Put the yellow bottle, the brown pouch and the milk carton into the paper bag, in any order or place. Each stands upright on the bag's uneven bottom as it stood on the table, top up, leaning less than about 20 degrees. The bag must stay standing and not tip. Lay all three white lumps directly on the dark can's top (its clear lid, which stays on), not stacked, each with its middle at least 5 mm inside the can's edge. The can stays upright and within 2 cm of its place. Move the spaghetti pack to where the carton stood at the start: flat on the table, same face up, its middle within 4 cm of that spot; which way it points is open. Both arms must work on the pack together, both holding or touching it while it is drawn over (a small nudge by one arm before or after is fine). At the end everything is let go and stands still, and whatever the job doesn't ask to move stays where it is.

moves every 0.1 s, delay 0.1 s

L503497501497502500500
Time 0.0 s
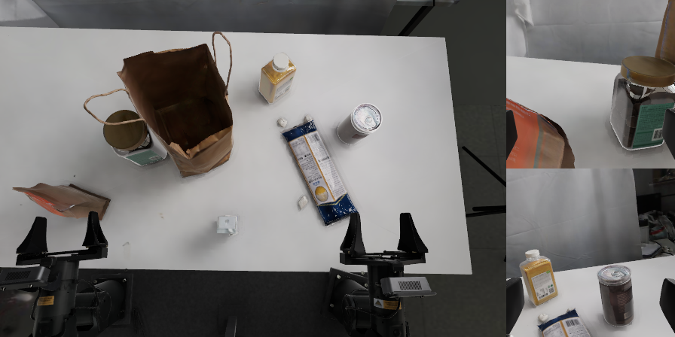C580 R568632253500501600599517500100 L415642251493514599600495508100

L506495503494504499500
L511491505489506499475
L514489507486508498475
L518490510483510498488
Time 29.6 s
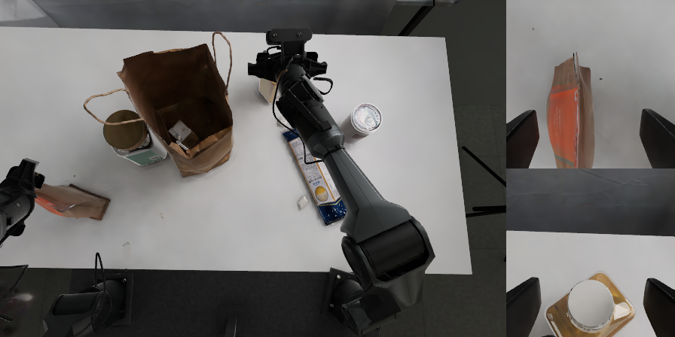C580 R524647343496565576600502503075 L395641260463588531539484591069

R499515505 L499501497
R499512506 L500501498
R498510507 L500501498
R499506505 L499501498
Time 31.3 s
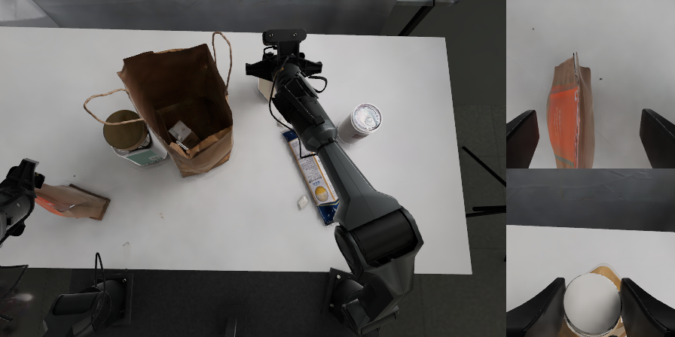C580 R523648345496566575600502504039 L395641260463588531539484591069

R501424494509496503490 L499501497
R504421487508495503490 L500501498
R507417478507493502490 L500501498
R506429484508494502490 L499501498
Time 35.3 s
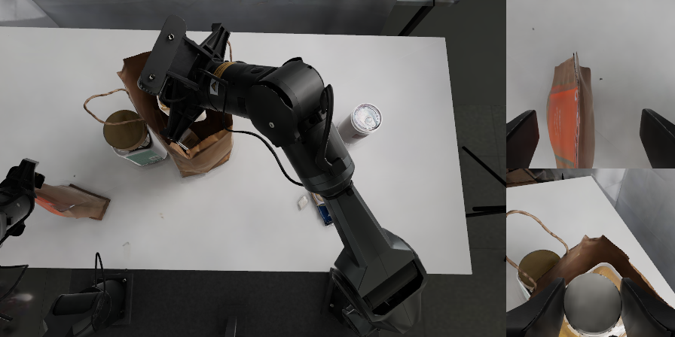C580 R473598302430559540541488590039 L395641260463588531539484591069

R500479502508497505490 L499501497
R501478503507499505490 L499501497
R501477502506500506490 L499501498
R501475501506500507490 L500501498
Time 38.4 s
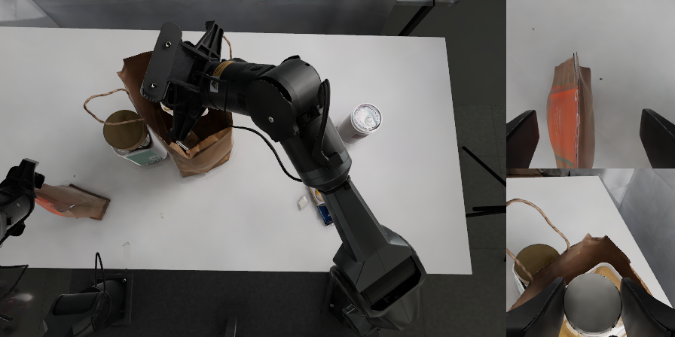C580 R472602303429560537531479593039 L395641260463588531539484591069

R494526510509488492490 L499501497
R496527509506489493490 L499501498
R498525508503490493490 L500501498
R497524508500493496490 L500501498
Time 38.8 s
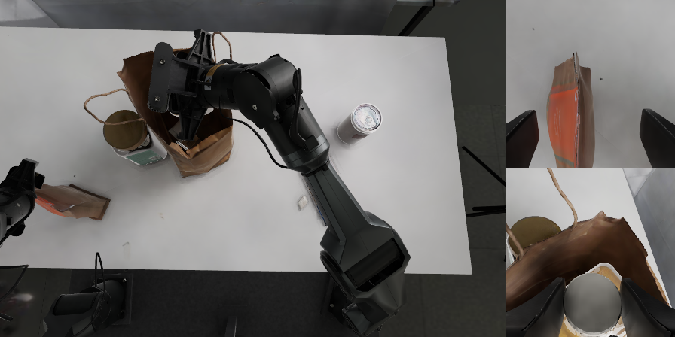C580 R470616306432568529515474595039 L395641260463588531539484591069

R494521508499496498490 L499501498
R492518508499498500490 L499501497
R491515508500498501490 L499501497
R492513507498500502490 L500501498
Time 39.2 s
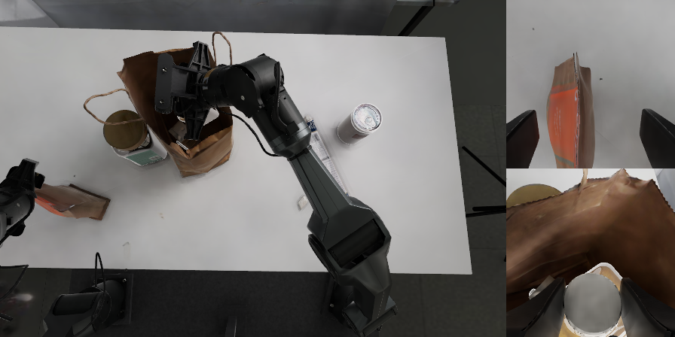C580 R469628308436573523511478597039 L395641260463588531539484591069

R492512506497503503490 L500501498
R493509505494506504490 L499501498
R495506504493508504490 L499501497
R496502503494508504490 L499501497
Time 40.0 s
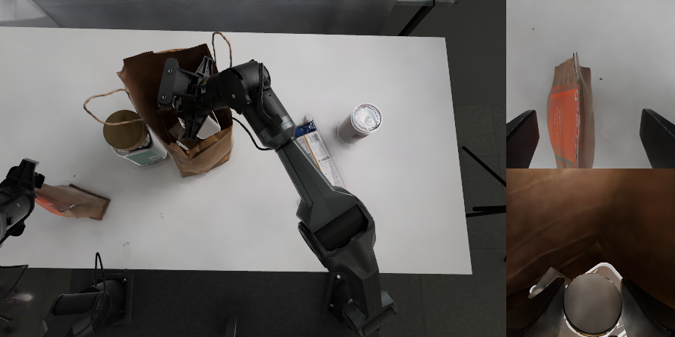C580 R468642309440578518521494598039 L395641260463588531539484591069

R500495497497502502490 L499501497
R500497496497502501490 L499501498
R500497495496502501490 L500500498
R500497495496502501490
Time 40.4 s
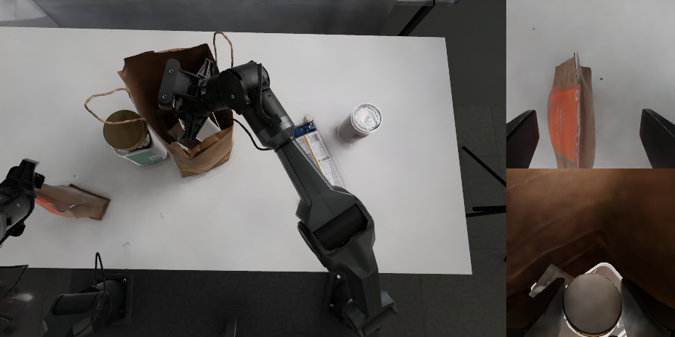C580 R468643309441579516522497597039 L395641260463588531539485591069

R501496496497502501490 L499501498
R500494497
R500492498
R500492498
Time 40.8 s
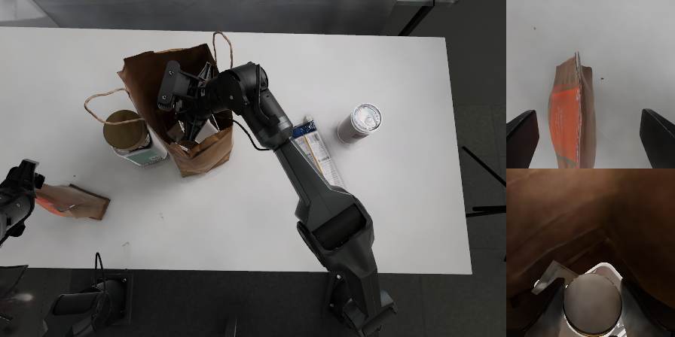C580 R468644308441580515523499597039 L395641260463588530539485591069

R500492498500500502520
R500491498500500502520
R499490499501500502516
R499494499
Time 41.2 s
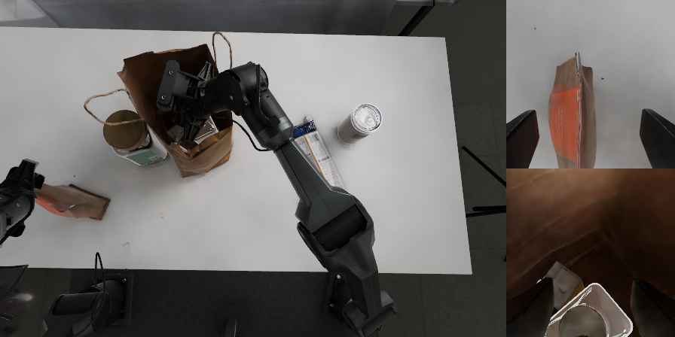C580 R468643308441579515523498597057 L395641260463588530539485591069

R500499498
hold
hold
R500502498
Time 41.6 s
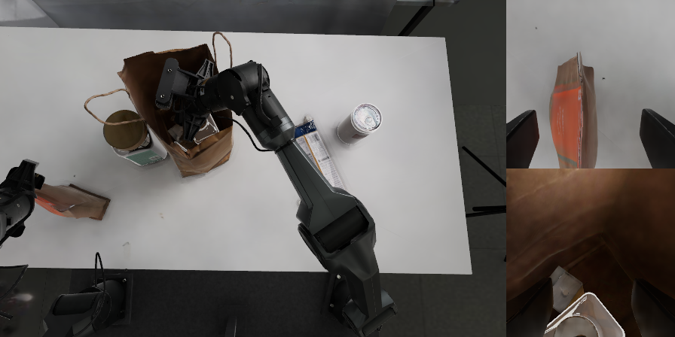C580 R468641308440578516523497597057 L395641260463588530539485591069

R500504498
R500503498
R500503498
R500503498
R500503498
R500503498
R500503498
R500502499
R500502499
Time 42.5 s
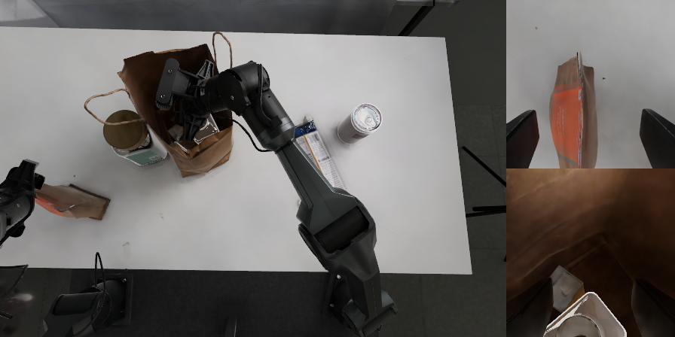C580 R468641308440579516523498597057 L395641260463588530539485591069

R500502499
R499501499
R500502499
R500502499
R500502499
R500502499
R500502499
R500502499
hold
R501502500
hold
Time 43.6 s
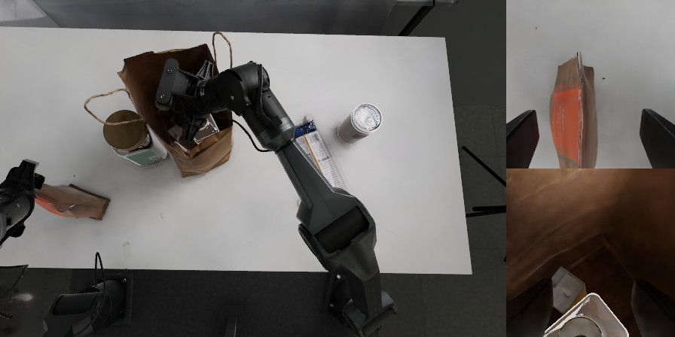C580 R468641307440578515523499597057 L395641260463588530539485591069

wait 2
R498493495500497501500
R495484490502494502500
R494476488505493503500
R494470486508492502500
R497464488510495502500
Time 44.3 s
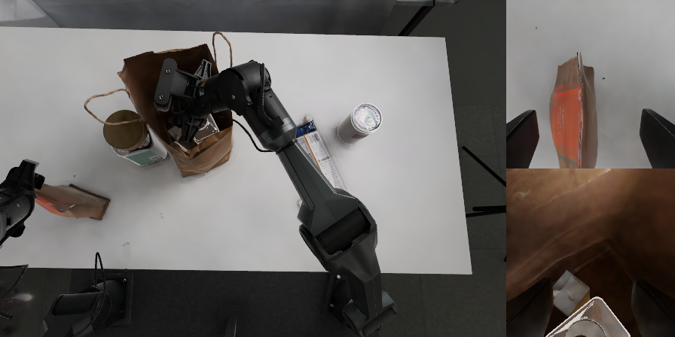C580 R467636306437576515519496598057 L395641260463588530539485591069

R502462489510498501500
R506462488509501500500
R511465489507504500500
R518469487504507499500
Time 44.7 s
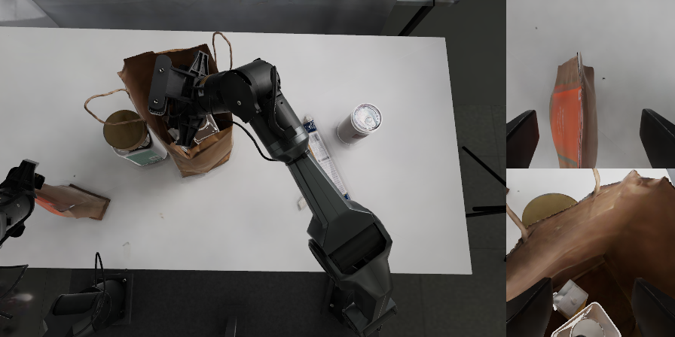C580 R468625303435573521518488598057 L395641260463588530539485591069

R523471484502509499500
R530478484499510499500
R535483486497511499500
R528490491497509499500
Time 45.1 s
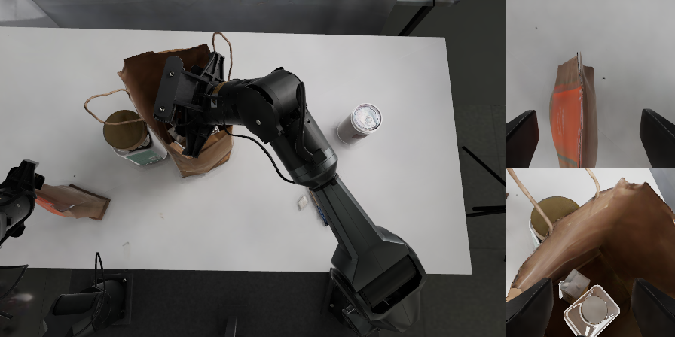C580 R477614296438574527528488595057 L395641260463588530539485591069

R533496497496511498500
R539502498494512497500
R543504499493513496500
R544510502493513496500
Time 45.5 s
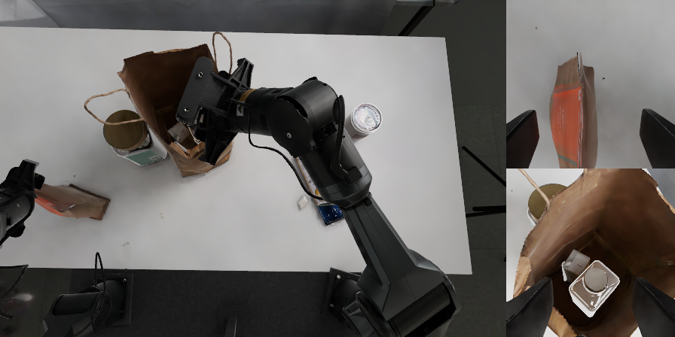C580 R488613295442576530539493592057 L395641260463588530539485591069

R543515505492513495500
R536516506493511495500
R534521509493510494489
R534525510493510494489
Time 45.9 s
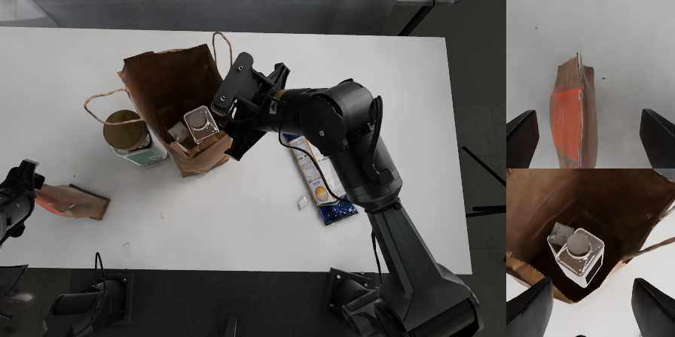C580 R500617297449580532551498586052 L395641260463588530539485591069

R527520508494508495495
R525523509494508494500
R526527511493509493500
R521525509494507494500
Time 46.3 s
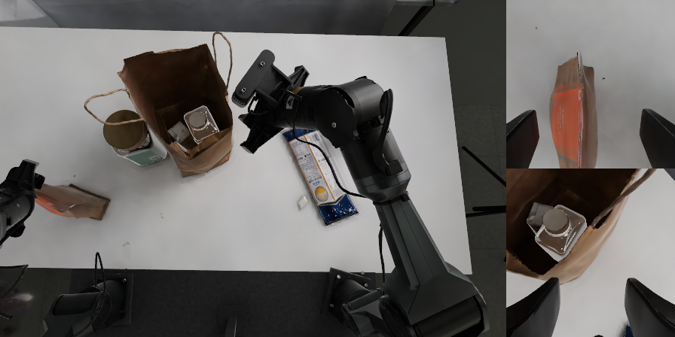C580 R508623300455584532559501581047 L395641260463588530539485591069

R521531511492508494500
R521536513491509493500
R520535512492509493500
R520539512491509492500
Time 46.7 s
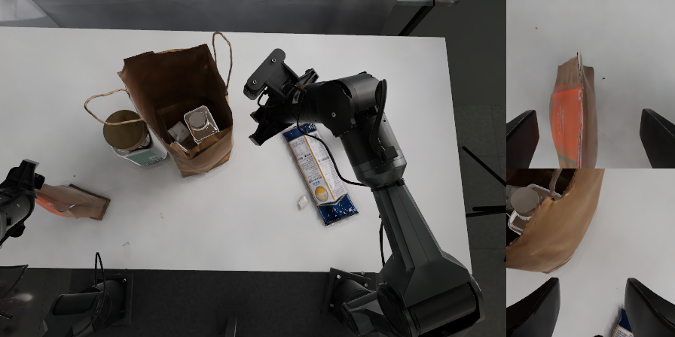C580 R514632304462588528566504575047 L395641260463588530539485591069

R520541513491510492500
R520543515491511492500
R516533512493508494500
R515533512494508494500
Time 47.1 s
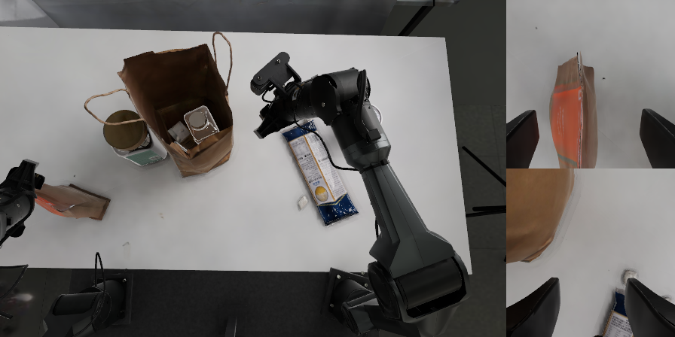C580 R518642307470593523573506569047 L395641260463588530539485591069

R515536513494510493500
R515541514493511492500
R513532512495509493500
R512531512495509494500
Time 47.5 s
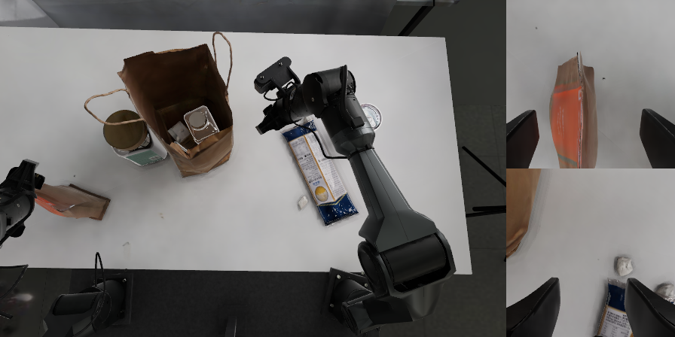C580 R522656310480596517580507559047 L395641260463588530539485591069

R512532513495510493500
R513536514495511493500
R511528511496508494500
R510524509497507495500
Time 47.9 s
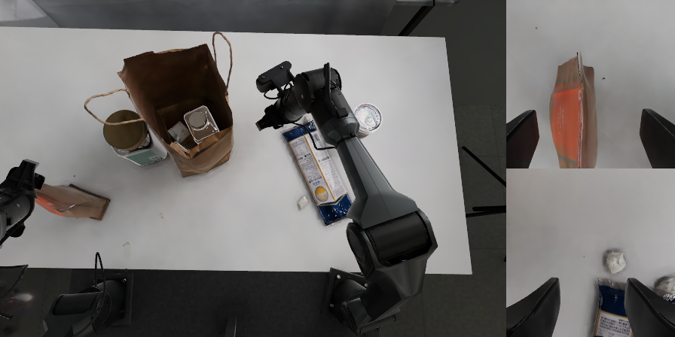C580 R525667312487598512586506550047 L395641260463588530539485591069

R508520509498506495500
R508519508498506495500
R508518507498505495500
R507515506499504496500
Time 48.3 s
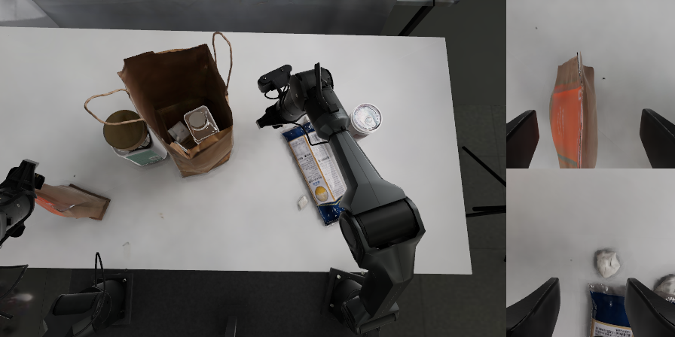C580 R527673314491599509589504545047 L395641260463588530539485591069

R506512505499503496500
R505510505500503496500
R505510505500503497500
R505510505499502497500
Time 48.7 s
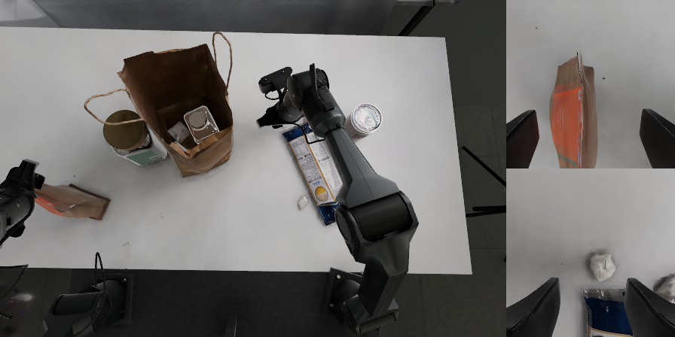C580 R528676314493599508591503542047 L395641260463588530539485591069

R504510505499502497500
R504508505500502497500
R505505503500501497500
R504503502
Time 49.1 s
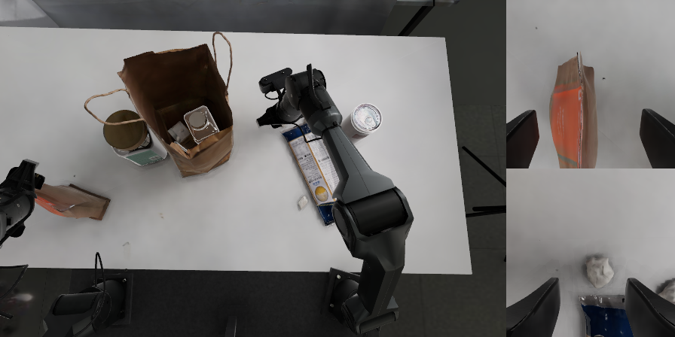C580 R528679315494600507592502540047 L395641260463588530539485591069

R503502502
R503501502
R503501502
R503502502
R503501502
R503501502
R503502502
R503502502
R503502502
R503502502
R503501502
R502501502
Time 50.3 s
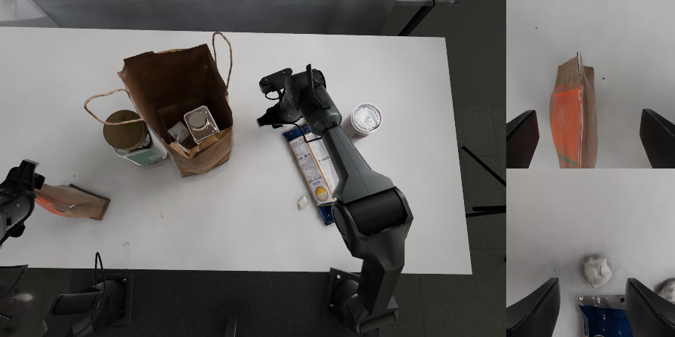C580 R529679315496600507592501540047 L395641260463588530539485591069

hold
hold
hold
hold
hold
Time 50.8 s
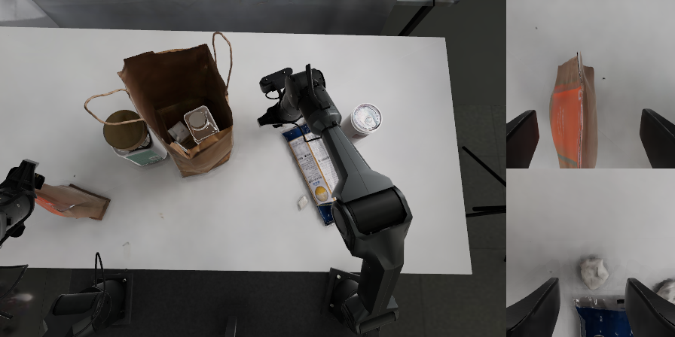C580 R529679316496600507592501540047 L395641260463588530539485591069

hold
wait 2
R500507501499500499500
R500514503498501499500
R500518502497501499500
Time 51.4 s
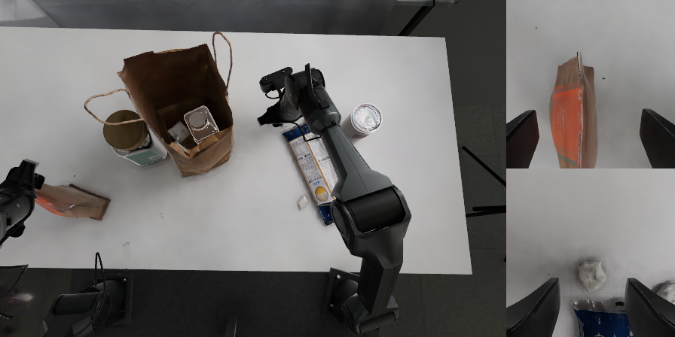C580 R529681317497600507592500539047 L395641260463588530539485591069

R500519499497500499500
R500516499
R500513501
R500512500499500500500
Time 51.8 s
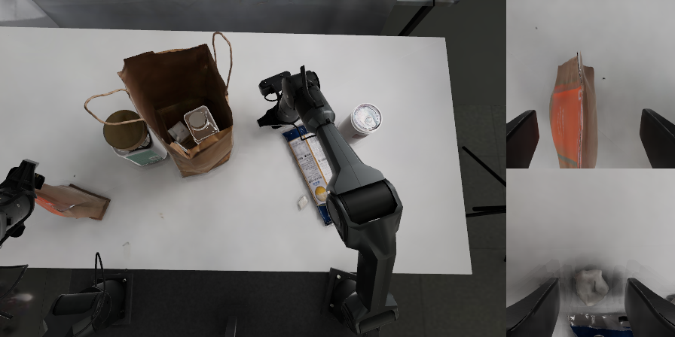C580 R529686316498600504592500539047 L395641260463588530539485591069

R500512499
R500510499499500500500
R500508499
R500509499499500500495
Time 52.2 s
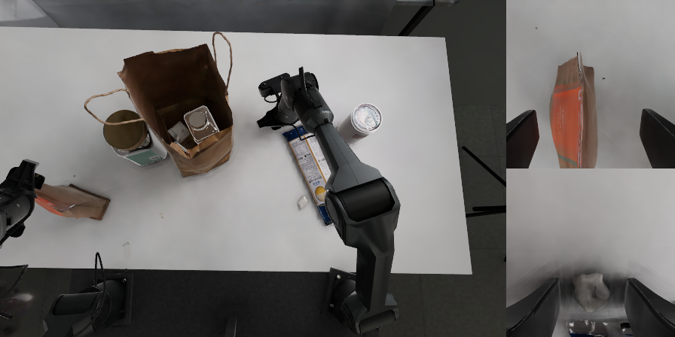C580 R529688316498600503592500539047 L395641260463588530539485591069

R500509498499500500495
R500510498499500499490
R501511498499500499490
R502510498499500500490
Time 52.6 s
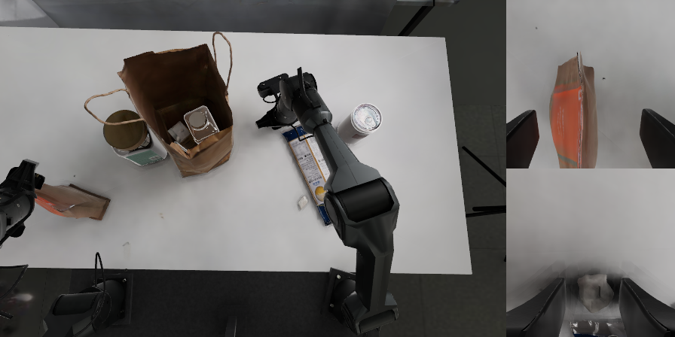C580 R528688316498600503592500539034 L395641260463588530539485591069

R503509499499500500490
R504508500499500500490
R504508499499500500490
R504507500499500500490
